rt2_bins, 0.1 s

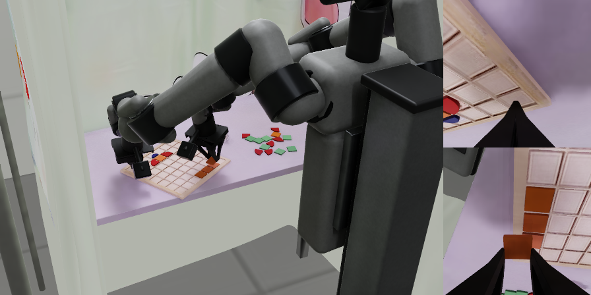R 424 80 53, 2 -23 -97, 88 47 -9, 24. L 539 274 18, 36 -3 -93, 9 100 0, 0. Camera -724 656 867, 76 -40 -52, -46 -89 0

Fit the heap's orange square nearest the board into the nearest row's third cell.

0 126 134 127 126 127 126 201 129 128 130 128 126 128 255
